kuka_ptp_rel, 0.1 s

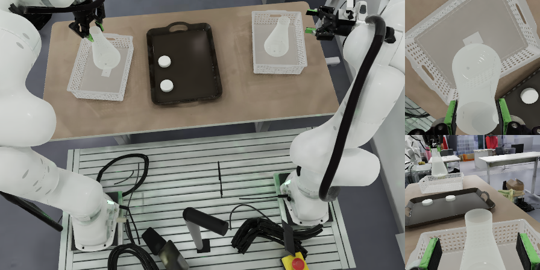R joints -25 24 -10 -112 78 74 -136, 565 -470 183, 27 96 -1, 96 -27 0, 81. L joints -23 -4 12 -107 1 103 -59, 535 309 252, 0 0 -100, 76 -65 0, 46. Camera -268 0 1120, 40 -3 -92, -10 -99 -2

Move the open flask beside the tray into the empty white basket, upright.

R: GRIP(81.3)
L: PTP_REL {A1 0.54, A2 0.61, A3 0.48, A4 -2.02, A5 -0.11, A6 2.60, A7 0.99}
L: GRIP(5.8)
